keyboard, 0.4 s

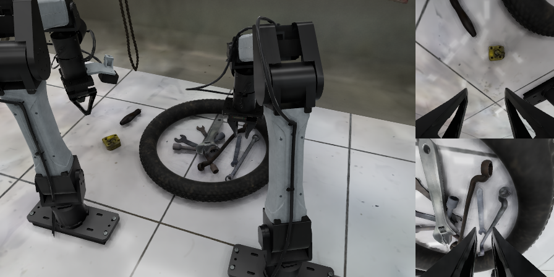R 91 577 682, 0 100 -2, 98 0 -20, 26. L -329 505 717, 0 100 -1, 48 0 -88, 64. Camera 641, 0 66 75, 100 0 0

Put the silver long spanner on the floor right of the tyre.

R> a3 f5 w1
